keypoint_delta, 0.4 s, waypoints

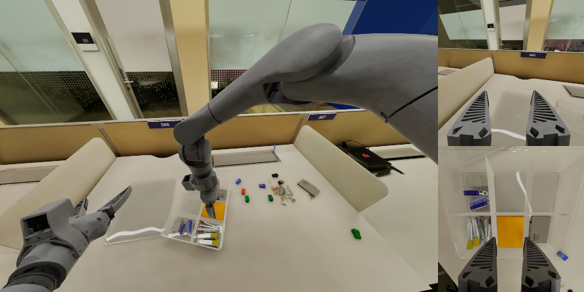R -17 570 268, 17 99 -4, 19 0 98, 76. L -385 397 228, -33 39 86, 93 0 36, 119. Base. Camera 631, 0 62 78, 100 0 0

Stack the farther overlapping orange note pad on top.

R500495501500499495501499504 L501500500503500502495500499 B500500500
